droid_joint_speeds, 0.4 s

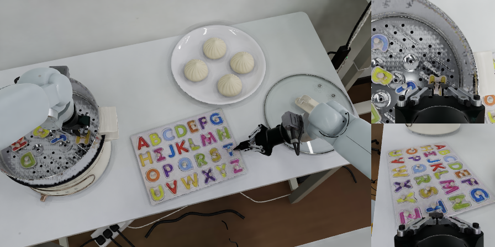R joints -30 36 -28 70 27 4 -52, 462 -220 14, 18 69 -70, 97 -24 1, 0. L joints 127 71 -56 -80 -154 38 -14, 566 198 156, 10 -2 -99, -22 -98 0, 8. Camera 118 33 1071, 40 -11 -91, -26 -96 0

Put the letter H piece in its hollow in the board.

[0.00, 0.00, 0.00, 0.00, 0.00, 0.00, 0.00, 1.00, -0.30, 0.04, 0.13, -0.09, 0.32, 0.18, 0.40, 1.00]
